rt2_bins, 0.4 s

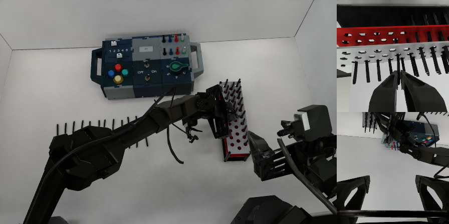R 168 -247 385, 79 22 -57, -23 97 6, 71. L 320 -257 129, 8 -67 -73, 99 1 11, 3. Camera -31 -39 931, 43 -2 -90, -9 -100 -2

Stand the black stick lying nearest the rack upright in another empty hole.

0 128 128 128 128 128 128 0 128 127 122 128 128 128 255
